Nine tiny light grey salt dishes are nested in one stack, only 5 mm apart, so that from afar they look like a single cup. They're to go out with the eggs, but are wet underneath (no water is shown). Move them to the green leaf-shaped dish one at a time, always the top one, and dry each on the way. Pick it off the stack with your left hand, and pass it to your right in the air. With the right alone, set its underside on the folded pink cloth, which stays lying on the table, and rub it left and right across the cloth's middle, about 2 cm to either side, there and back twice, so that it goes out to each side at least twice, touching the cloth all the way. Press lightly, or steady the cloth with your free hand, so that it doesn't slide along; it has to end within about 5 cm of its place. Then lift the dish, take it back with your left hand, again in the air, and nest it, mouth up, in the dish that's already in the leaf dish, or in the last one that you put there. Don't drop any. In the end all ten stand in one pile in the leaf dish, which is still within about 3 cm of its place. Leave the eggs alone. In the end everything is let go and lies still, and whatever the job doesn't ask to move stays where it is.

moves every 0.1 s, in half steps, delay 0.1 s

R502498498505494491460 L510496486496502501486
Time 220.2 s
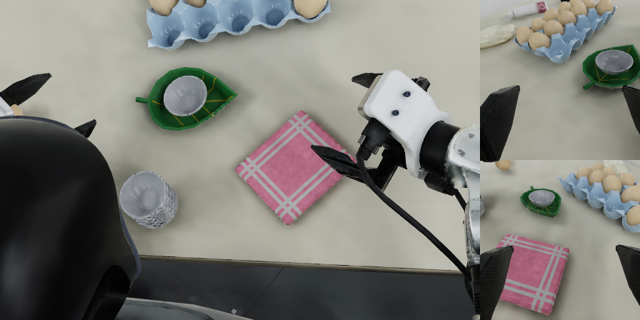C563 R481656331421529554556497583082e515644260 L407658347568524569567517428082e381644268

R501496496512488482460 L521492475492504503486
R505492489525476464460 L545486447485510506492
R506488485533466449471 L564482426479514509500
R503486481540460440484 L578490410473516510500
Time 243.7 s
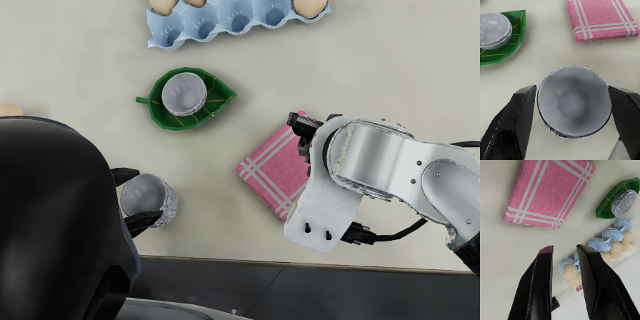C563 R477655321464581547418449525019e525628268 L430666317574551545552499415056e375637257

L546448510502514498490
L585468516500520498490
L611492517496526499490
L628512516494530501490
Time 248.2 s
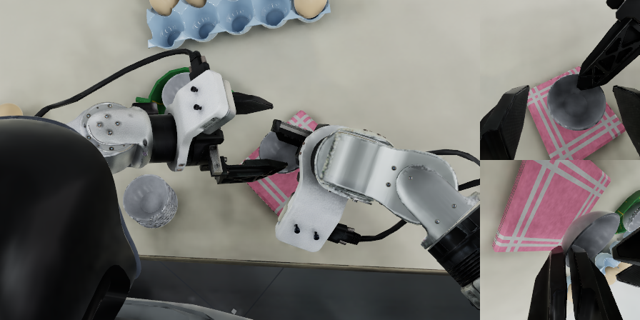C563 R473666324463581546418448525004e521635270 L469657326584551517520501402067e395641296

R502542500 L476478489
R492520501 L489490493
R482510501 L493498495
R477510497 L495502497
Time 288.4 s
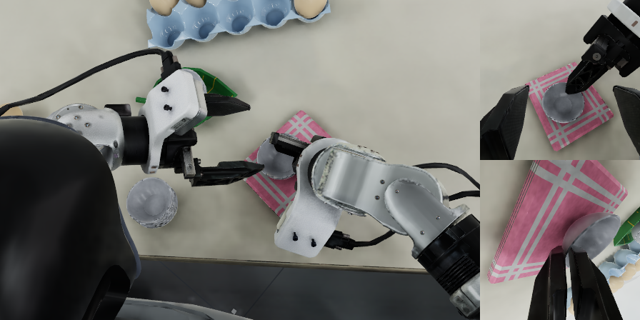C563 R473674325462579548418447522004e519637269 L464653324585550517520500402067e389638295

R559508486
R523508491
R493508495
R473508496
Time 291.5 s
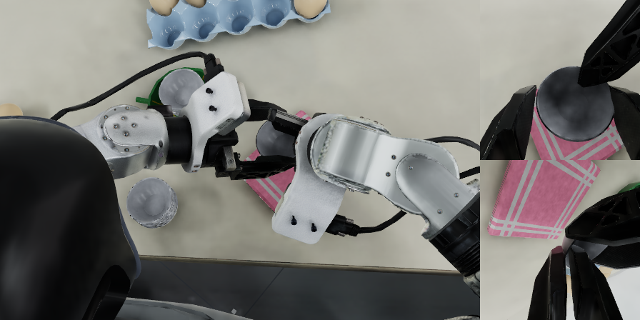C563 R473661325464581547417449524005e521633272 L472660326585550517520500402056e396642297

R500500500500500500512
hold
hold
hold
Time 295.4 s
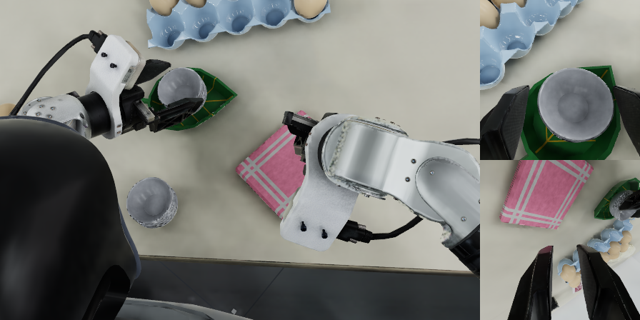C563 R477655321464581547417449524019e524628269 L439669353568550553562499422067e387641289

hold
L500488498
L500476500
L496462484500502500500
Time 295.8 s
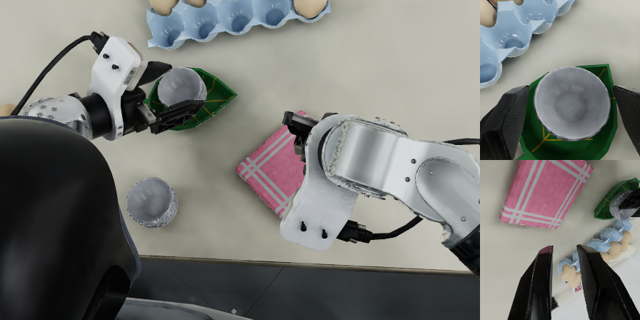C563 R477655321464581547417449524019e524628269 L439669353568551553562499421067e387641289

L492454469502504498500
L484466430502508498500
L478482404500510498500
L479490392504512497500
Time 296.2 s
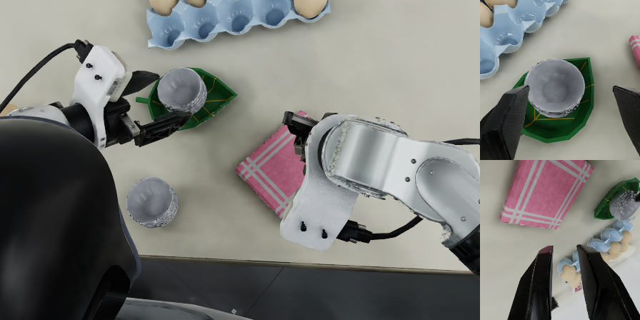C563 R477655321464581547417449524019e524628269 L436665344569553550560498420067e381639283

L481490394505512495500
L485492405507510495500
L484494415509510495500
L490496443510508497500
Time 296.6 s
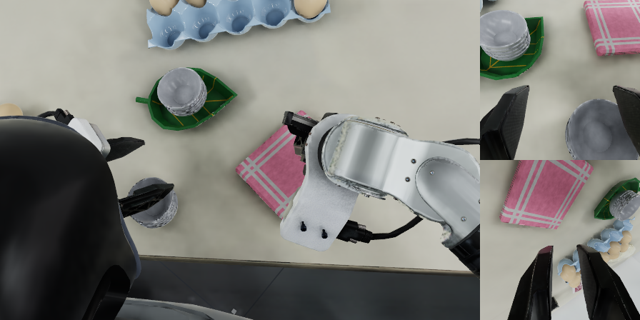C563 R477655321464581547417449524019e524628269 L431666324572552545555496417067e374636266

L493498465508506499500
L498496486506504499500
L499500492
hold
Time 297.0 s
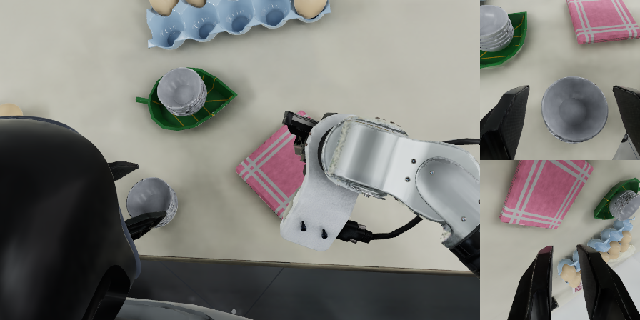C563 R477655321464581547417449524019e524628269 L430666318574550545552500415067e373634259

L499502496
L499502496
L499504496
L499504496
L499502496
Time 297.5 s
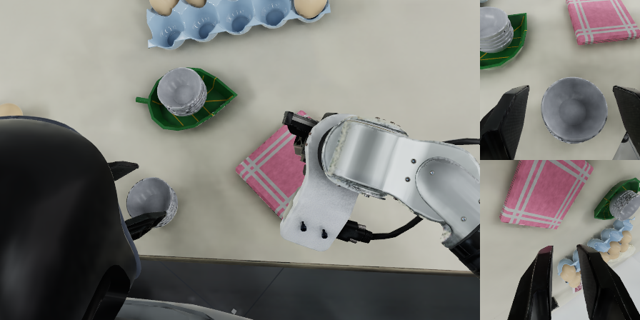C563 R477655321464581547417449524019e524628269 L430666318574550545552500415067e373634259

hold
hold
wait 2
L500510500
L502518500
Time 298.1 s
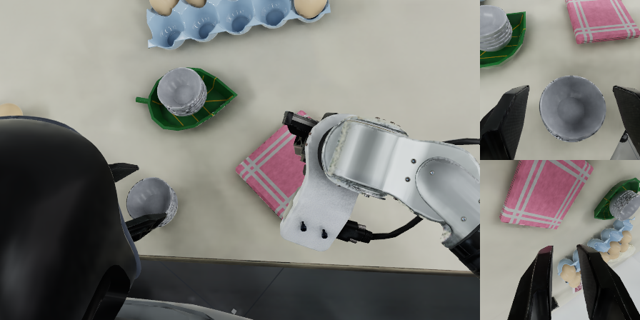C563 R477655321464581547417449524019e524628269 L430666317574550545552500415067e373634258

L500524500
L500520500
L500512500
L502506500
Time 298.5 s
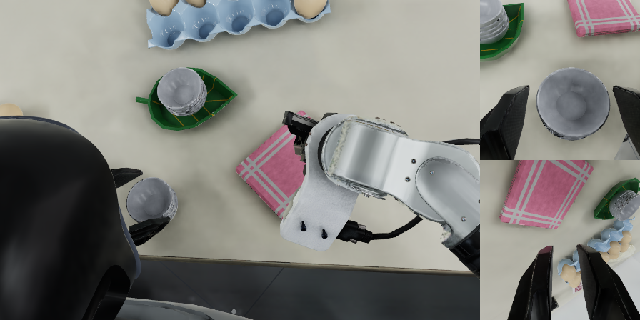C563 R477655321464581547417449524019e524628269 L430670317574550545552499415067e374635258

hold
hold
hold
hold
L500500502500500500478
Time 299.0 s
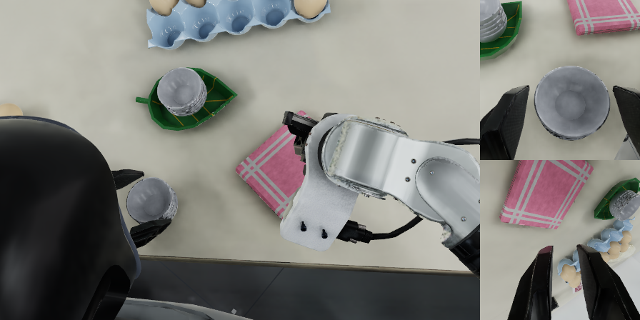C563 R477655321464581547417449524019e524628269 L430670317574550545552499415067e374635258

L500500502500500500478
L500500500500500500488
L500500500500500500490
L500500500500500500490
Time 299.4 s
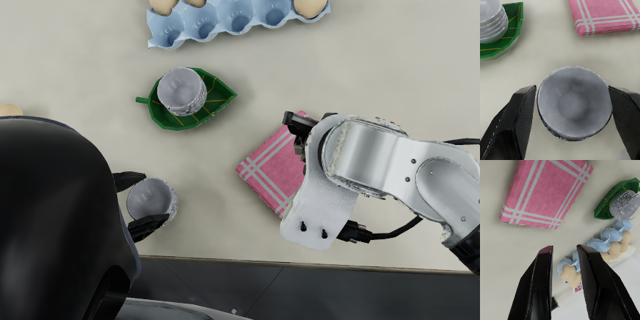C563 R477655321464581547417449524019e524628269 L430670317574550545552500415056e374635258

L500500500500500500490
L500480500
L500460500
L517440504500506500490
L533434507500512498490
L577452514498522498490
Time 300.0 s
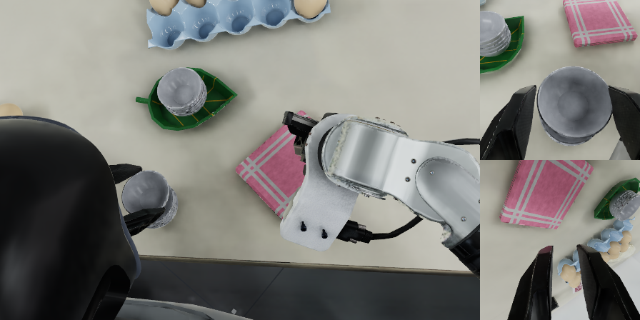C563 R477655321464581547417449524019e524628269 L431665318574550544551500414056e373633259

L609476517496526501490
L628504516492530503490
L627524511489528506490
L615532512489526508490
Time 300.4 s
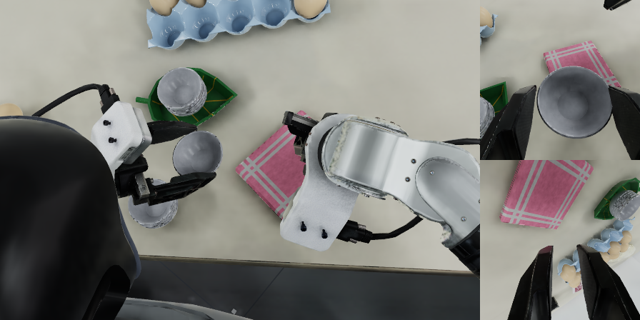C563 R477655321464581547417449524019e524628269 L453655323583546531534502406056e380638282

L603530516493524509490
L571526514497516506490
L546518512499510506490
L519508509
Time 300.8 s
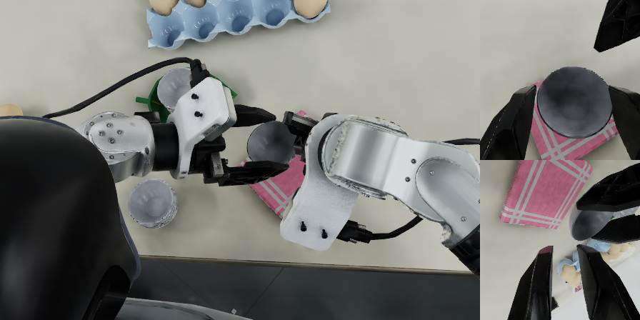C563 R477655321464581547417449524019e524628269 L470659324585550517521498402056e393641295

L509496509
L503494508
L503492508
L503490508
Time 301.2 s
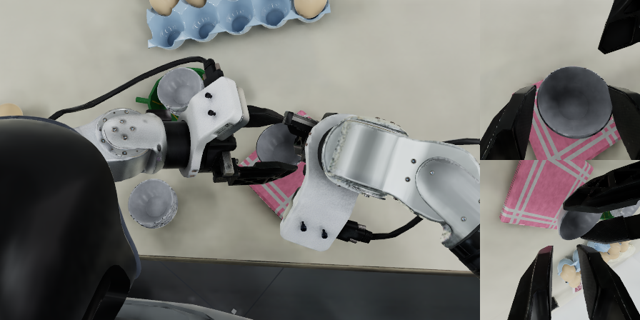C563 R477655321464581547417449524019e524628269 L471661325584551516520498402056e395641297

L503490508
L503492506
L501494504
L500496502
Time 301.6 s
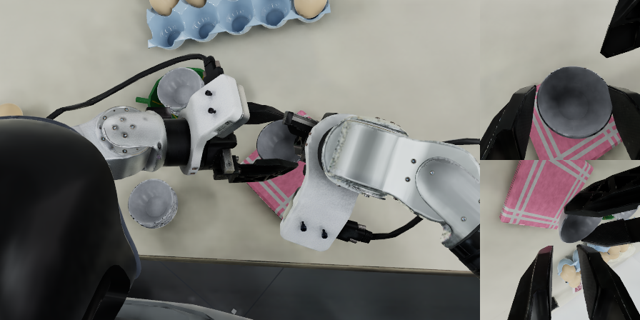C563 R477655321464581547417449524019e524628269 L471660325585551516519499402056e395641297

L500496502
hold
hold
hold
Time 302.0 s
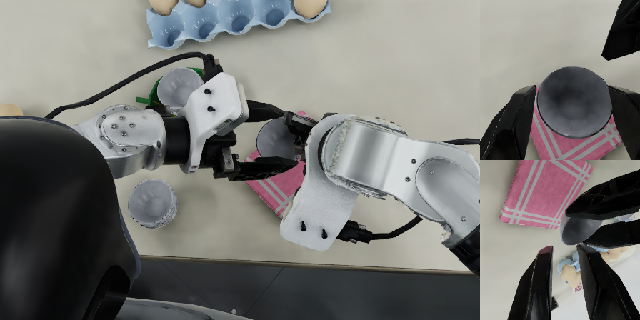C563 R477655321464581547417449524019e524629270 L472660326585551517520499402056e396641297

hold
R496508503
R493516507
R488530516
R485538520
R488532518
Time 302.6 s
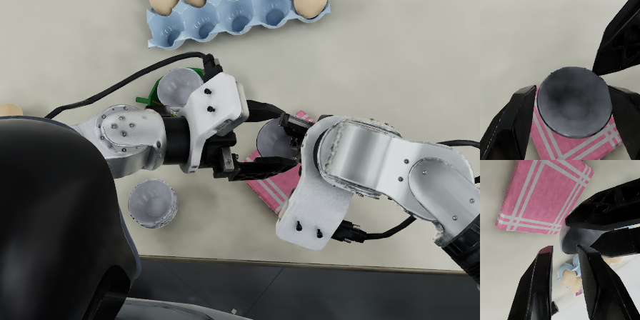C563 R475657322463581546418448525019e523630270 L472659326585550517520499402056e396641297

R494524513
R497510508502500498480
R497502506502500498480
R499498504502500500493
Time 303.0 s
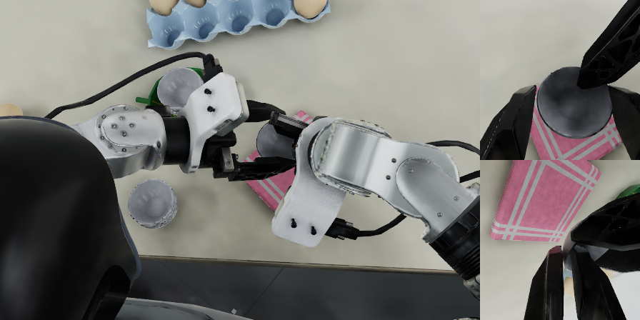C563 R473662324464581546418449525006e521633272 L472660326585551517520499402056e396641297

hold
hold
hold
L502500498500500498514
L500500500500500498513
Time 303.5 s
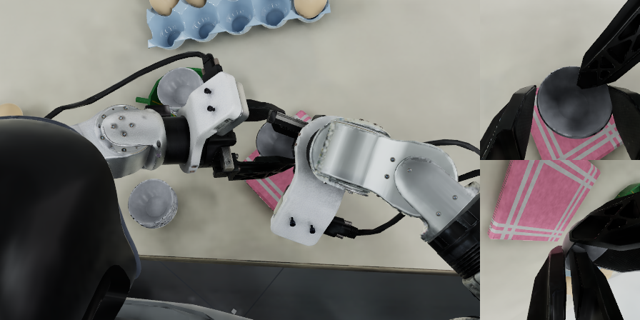C563 R473662325464581546418449525004e521633272 L471659326585550517520500402058e396641297

L500502500500500500508
hold
L498504500
L498504500
R500514498 L490496497
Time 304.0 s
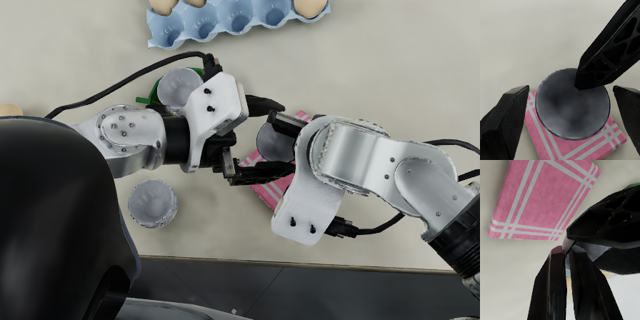C563 R473662325464581547418449525004e521633272 L472659326585550517519500402067e395641297

R500528498 L481488497
R502554498 L469474492
R502570498 L460464489
R502562500 L466468489
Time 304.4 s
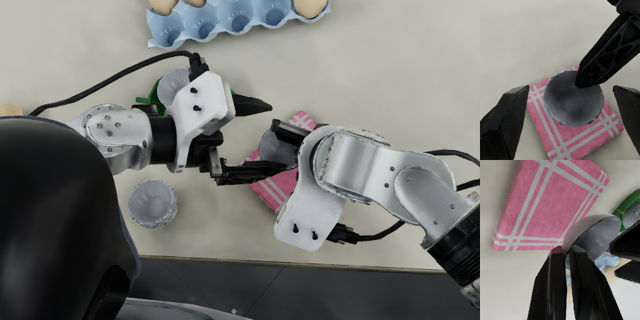C563 R473668324463580547418448525004e520635270 L467657325584551517520500402067e393640296

R502544500 L477474491
R492522501 L489486493
R482510499 L495494497
R476506499
